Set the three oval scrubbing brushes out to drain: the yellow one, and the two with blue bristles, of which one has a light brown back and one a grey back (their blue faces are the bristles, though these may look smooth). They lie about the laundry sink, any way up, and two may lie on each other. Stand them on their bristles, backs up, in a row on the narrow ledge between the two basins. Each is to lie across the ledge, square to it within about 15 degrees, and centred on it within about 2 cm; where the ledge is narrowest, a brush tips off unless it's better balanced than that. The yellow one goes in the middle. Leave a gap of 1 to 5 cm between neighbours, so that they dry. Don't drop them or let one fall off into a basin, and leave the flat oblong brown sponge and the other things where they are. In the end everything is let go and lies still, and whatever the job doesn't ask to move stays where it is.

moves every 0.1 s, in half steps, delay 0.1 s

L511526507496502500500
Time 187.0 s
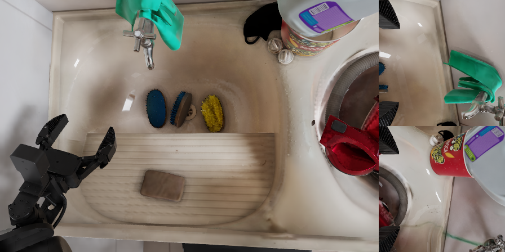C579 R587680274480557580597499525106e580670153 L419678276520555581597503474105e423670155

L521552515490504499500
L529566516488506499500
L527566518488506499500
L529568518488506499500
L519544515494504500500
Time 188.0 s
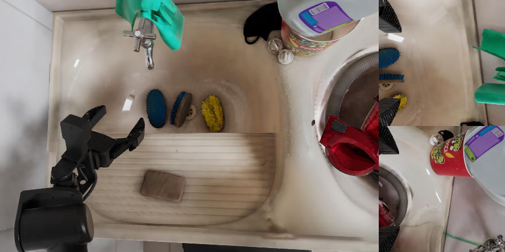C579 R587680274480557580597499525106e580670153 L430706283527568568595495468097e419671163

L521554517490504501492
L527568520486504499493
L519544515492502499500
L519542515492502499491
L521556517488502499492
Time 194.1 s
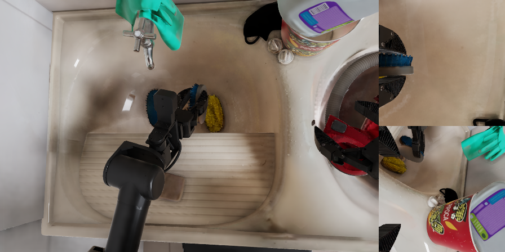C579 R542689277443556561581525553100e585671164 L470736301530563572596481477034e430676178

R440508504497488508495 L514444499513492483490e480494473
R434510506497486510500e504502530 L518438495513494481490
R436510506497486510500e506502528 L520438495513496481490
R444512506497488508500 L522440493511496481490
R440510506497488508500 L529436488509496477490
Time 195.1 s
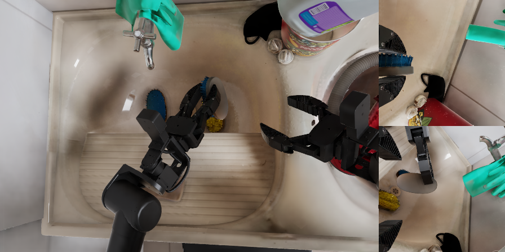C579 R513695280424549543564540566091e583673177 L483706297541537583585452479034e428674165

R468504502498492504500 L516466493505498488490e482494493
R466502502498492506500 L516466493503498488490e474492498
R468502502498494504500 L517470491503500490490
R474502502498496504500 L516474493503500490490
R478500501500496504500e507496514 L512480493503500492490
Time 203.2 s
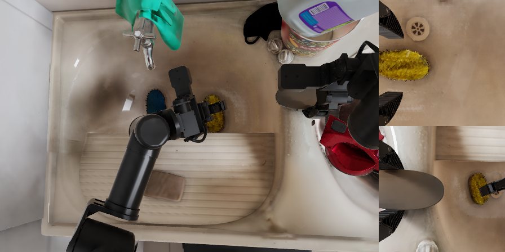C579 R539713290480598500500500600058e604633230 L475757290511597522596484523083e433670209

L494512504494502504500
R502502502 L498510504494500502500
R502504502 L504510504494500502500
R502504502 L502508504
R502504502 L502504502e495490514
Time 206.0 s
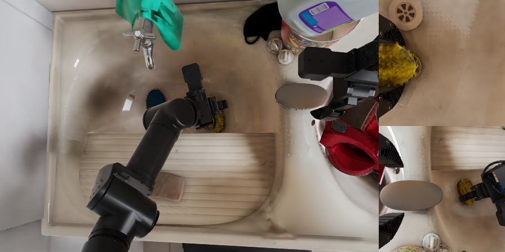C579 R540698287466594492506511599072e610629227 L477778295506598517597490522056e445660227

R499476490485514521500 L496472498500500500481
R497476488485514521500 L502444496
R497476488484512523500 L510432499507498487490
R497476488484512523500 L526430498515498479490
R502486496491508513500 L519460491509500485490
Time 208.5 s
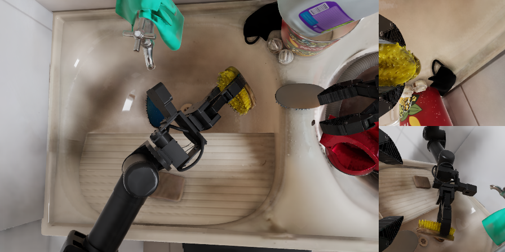C579 R537680275408534480511571570083e615640211 L499710302559539571555416500056e418672185

R500490494489508517500 L562436462510510471490
R502492494489508515500 L556444462508510475490
R500490494489508515500 L555444458510512475490
R500490494489508517500 L557438452512514473490e509504477
R500492496489506515500 L553448452508514475490e509504479
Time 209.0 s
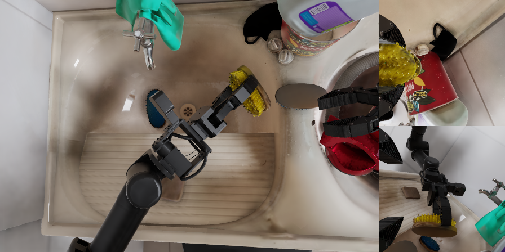C579 R537677273403519484505578562084e615643208 L507694297569517571539409484056e419673181

R500492496489506515505e491520487 L551448451508514475490
R500488494489508517505e491522485 L551440449512516473490
R500492494489508517500 L549446451510516475490
R502492496489508515500 L549448451511516477490
R500490496489506517500 L547446451510516475490
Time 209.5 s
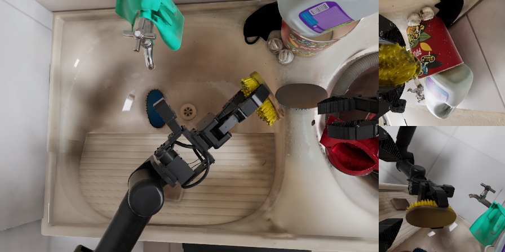C579 R537676272401504488497584554088e614646205 L513681290576497565523408468056e420673177

R502492496491506515500 L545448453509516477490
R500496498495504508500 L536468464503512484490
R502496500496504506500 L534472468501510484490
R500492500495504508500 L534470468501510484490
R500494498495504508500 L534470468501510484490
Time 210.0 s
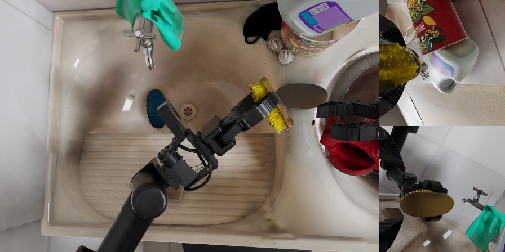C579 R537674271400495492492587549088e613648202 L517674285579484559512409459056e420673177

R500496498496502506500 L530472470501510486490
R502496500498502504500 L528476472501510488490
R500494500498502504500 L526478474499508488490e508502497
R500496500 L526482474497508488490e508502497
R500496500498502504500 L524482474497508488490
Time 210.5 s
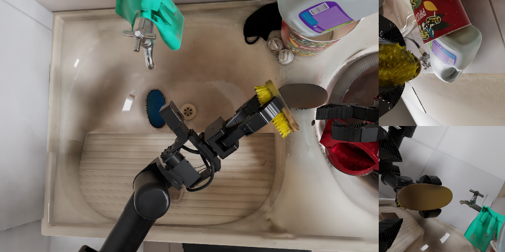C579 R537674270401492494490588547088e613649201 L519669283580478556506411455056e421674177

R500494500 L524482476497508490490
R500496500498502504500 L524482476497508490490
L524482476497508490490
L524486476497506490490
L523490478495506490490
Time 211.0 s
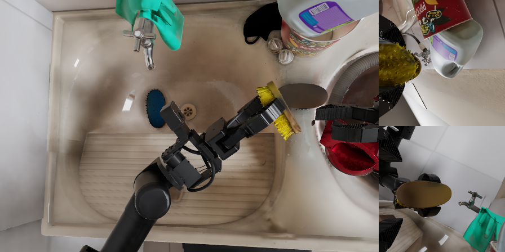C579 R537673270401490494488588546088e613650201 L520668282580475554504412453056e422674177

L521492479495506490490
L521492481495506492490
L521492481493506492490
L513494487496504494490
L506496494
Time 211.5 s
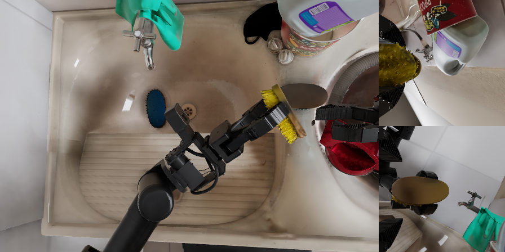C579 R537673270401489495488588546088e613650201 L522667280581474553500411455056e422674177

L504498496
hold
hold
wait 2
R472496500496500498500
R446492500494500498500
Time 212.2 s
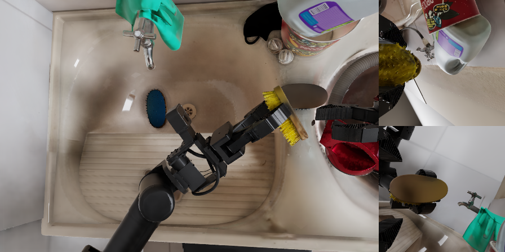C579 R535674271401490496490589545088e612651201 L523667280581474553500410456056e422674177

R438486496496498498500
R448488495496498498500
R460488497496500498500
R466490498496500496500
R478494497
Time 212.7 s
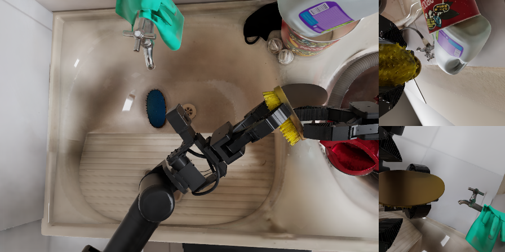C579 R523671270400493496492591540088e609653202 L523667280581473553500410456056e422674177

R486496499
R494496500500498500460
R498496500500498502460
R500498500500500500460
R498502498500500500472
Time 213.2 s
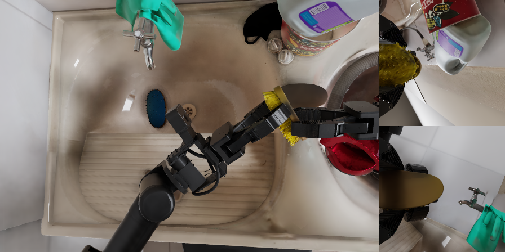C579 R521670270400492496491591540055e608654202 L522667280581473553500410456056e422674177

R498502498500500500481
R500502498500500500481
R500502498500500500481
L500500500500500500531
L500500500500500500531
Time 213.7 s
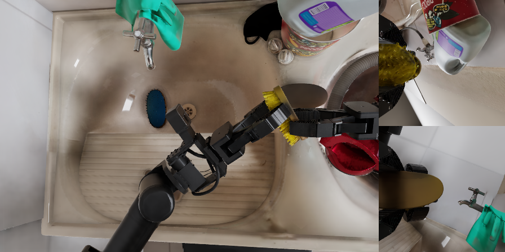C579 R521671270400492496491591540055e608654202 L522667280581473553500410456058e422674177

L500500500500500500526
L500500500500500500511
hold
hold
hold
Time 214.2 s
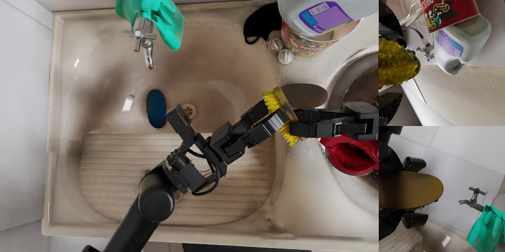C579 R521671270400492496491591540055e608654202 L522667280581473553500410456085e421673176

hold
R504500500 L483506489
R508500499 L464512478
R518500501 L446522470
R524502502 L439522464
R524504504 L448520469
R514508501509496489490 L460536497495494512500
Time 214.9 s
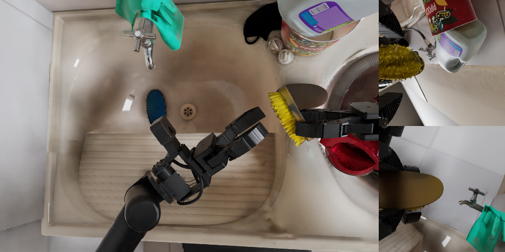C579 R525671270400492496491591540055e610653202 L512670272581473552499410455085e414670170

R508510499519494483490 L463552522491490521500
R504502500517494485490 L472544526493490518500
R504506498517494485490 L472548526493490518500
R504510498521494481490e508492501 L468556528489488521500
R504506500517494485490 L470548526491490519500
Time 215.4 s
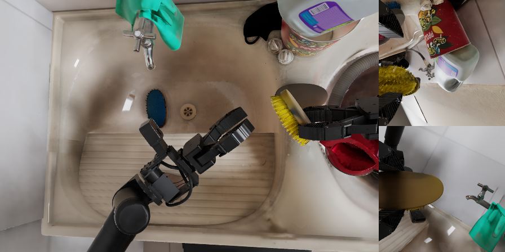C579 R527675269401509491503584554055e612650202 L504683278579491561518409463085e410668169

R504502500517494487490 L470546524493492518500
R506510500521494483490 L466556530491490523500
R504506498517494485490 L470548526491490519500e506504500
R504508498517494483490 L472546524491490519500e510506499
R506510500521494481490 L468554528489488521500
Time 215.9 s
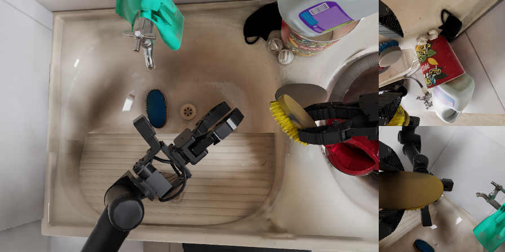C579 R528677269404524488510575566055e615647202 L498694284574509567536411472085e410668170

R506506500519494485490 L472546526493492516500
R506508500517494485490 L472544526493492518500
R506512498521492481490 L464554528489490523500
R504508500517494485490 L471542522491492517500
R504508500517492485490 L467542520491492519505
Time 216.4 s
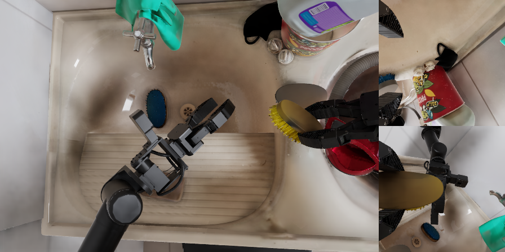C579 R529679268409539488516561577055e617643202 L490707290566526571552416483085e410669172

R508514499521490481490 L459552521489492523505
R506508500517492485490 L467540516493494518500
R508510497515492485490 L463540515491494519500e505502508
R510518499519490479490 L455550515487492523500e505504512
R508510499515492485490 L463536515491494519500
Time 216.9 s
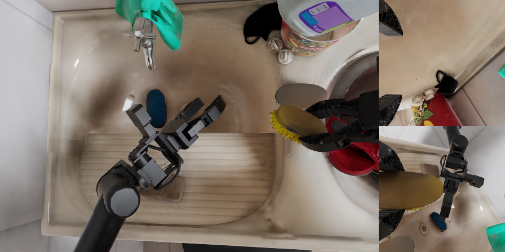C579 R531684268418556488519546587055e619640203 L481719294555544571568427494090e410669174

R506510498515490485490 L463534511491496519500
R512518499519486479490 L450546507487494523500
R506512498515488485490 L458536507491496519500
R506510500515490485490 L460536507489496519505
R512518499517488481490 L450546505486494523505
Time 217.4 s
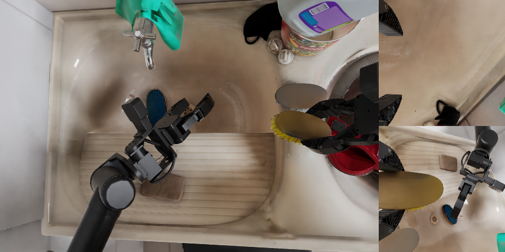C579 R533687267427568490516531594055e621637204 L471728295543559568579439503091e409668178

R508512499513490485490 L460534505491496517500
R508512497515490485490 L460534505491498519500
R512516499519488481490 L450548503486496523500
R508512497513490485490 L460534507489496519500
R506514498513490485490 L460534507491496519500
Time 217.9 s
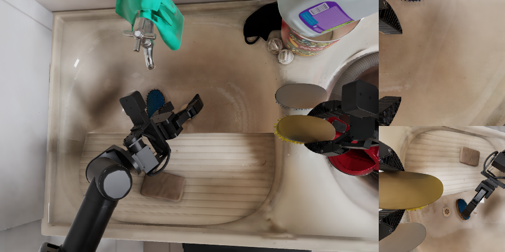C579 R536691267439579493510516598055e622634205 L460738296529572563588454512095e409668183

R510522499517488481490 L452544505487496523500
R506516498513490487490 L460536505489496517500e513506519
R506522500511492489490 L462534507489496517505e517506521
R510532503513492485490 L450544505486494523505
R506524498507494489490 L460530507489496519505
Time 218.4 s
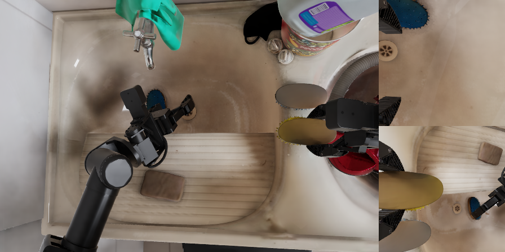C579 R538698267451587499503503600055e622634205 L449749297513583555594473519097e411669189

R502536498506496496490 L466530506489498517500
R502554504506498496490 L456540503483500521500
R504546496e491522493 L468528504489500515500
R500534496e491520493 L472520506489500513500
R498530502 L468526500483502517500
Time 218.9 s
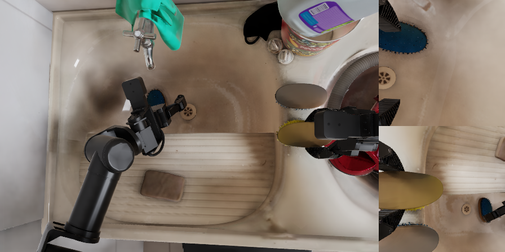C579 R538707266453588500501501600055e621636204 L441756297501589545597488521100e414668197

R500526502 L472520506487502515500
R500520500 L478514507489502511500
R502516502 L478516499485504511500
R500514500 L478512501487504511500
R500510500 L484508505491502509500
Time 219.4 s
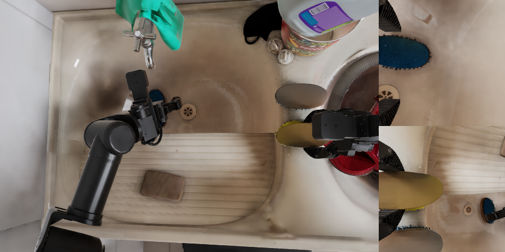C579 R538712266453588500501501600055e620638203 L435761297492594534598501519100e416666206

R500506502 L488508501490502507500
R502506502 L490506501490504507500
R502508502 L488506501490504507500
R502508500 L488506501490504507500
R502508500 L488506501488502507500
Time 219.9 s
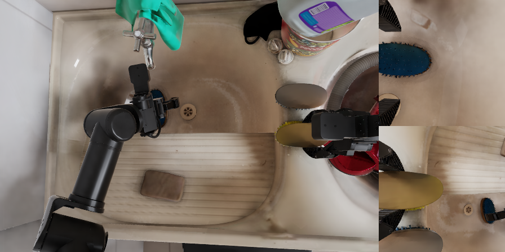C579 R538712266453588500501500600055e620639203 L432763297488596526598508516100e419664213

R502508500 L490504503490502505500
R502508500 L494500504
R502508500 L496500502
R504508500
R504508500
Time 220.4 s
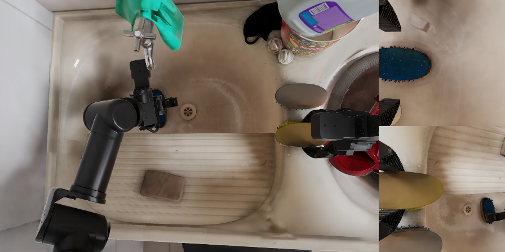C579 R538712267453588500501500600055e620639203 L431763297486597522598511514100e421662218

R504508500
R504508498
R504508498
R506508498
R506508498500500498519 L494524506
R506506498500500498519 L491548513502500502500
R506504498498500498517 L489552511
R504496504500500500507 L493548509
R508482503 L491536509
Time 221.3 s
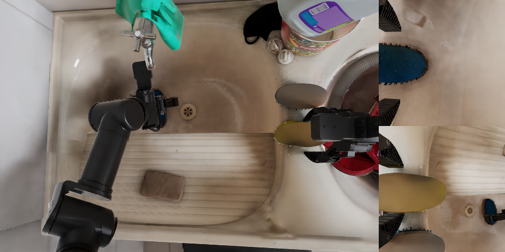C579 R538713266453588499501501600073e620638203 L430773299486596523598511514100e425661222

R516468503 L492528507
R526448504 L492518505
R532434506 L494510502
R525450508 L496504502
R509468509500502504500 L498502502500500502460
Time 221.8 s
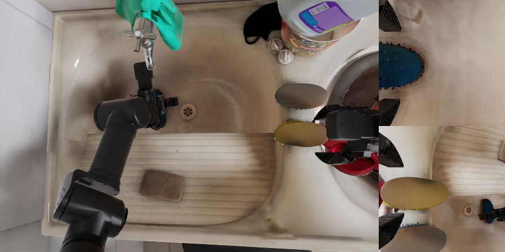C579 R544703266453588500501501600073e624633201 L428777300485596523598512514100e430659226

R494476504495504508500 L500500502502500500460
R497474508495506510500 L500500502502500500460
R496472506493508511500 L496500498500500500463
R495466508491508513500 L496500498500500500477
R493462511491508515500 L496500498500500500478
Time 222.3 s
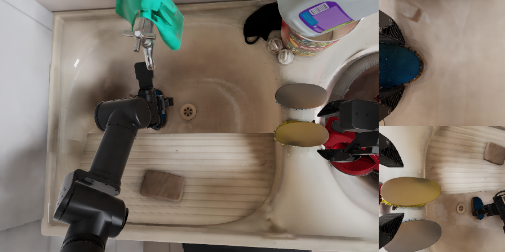C579 R543697267445584496506508599073e624632201 L429777300485596523598512514065e429660225

R493460513491510517500 L500474498500500500478
R493460511489510517500 L506446494
R495462510489510517500 L532452504507500489490
R493462511489510517500 L561474508513500479490
R495466508489508515500e494514498 L572484503516500475490
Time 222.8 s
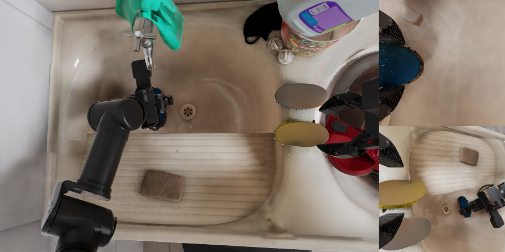C579 R540687268433574494513520597073e624632201 L435769300491596527599505515065e423662219

R495468508491508515500e494516498 L570478503518498473490
R494478506495506510500 L548484501511498481490
R496482504495506508500 L548480501511500483490
R494480504491506511500 L559468506516500477490
R496482506493506511500 L558470502514502477490
